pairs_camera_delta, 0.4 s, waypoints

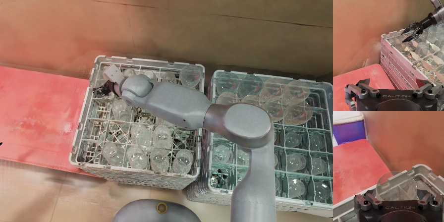R -266 -121 948, -59 -20 78, 62 -73 29, 86. L -560 73 748, 52 -36 77, 79 55 -27, 101. Camera 1667, 0 -37 -93

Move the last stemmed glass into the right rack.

R: position x=+15 y=-61 z=-151 rotation rx=+0.2 ry=-0.6 rz=+0.7 grip=-14
